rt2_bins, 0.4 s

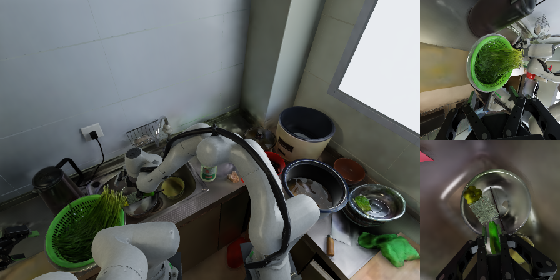R 428 324 -48, 1 8 -100, 99 -11 0, 30. L 84 620 245, 40 -45 -80, 53 -59 61, 88. Camera -316 56 1079, 70 -10 -71, -14 -99 0

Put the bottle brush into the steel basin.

0 128 127 121 125 129 128 255 128 128 128 128 128 128 0
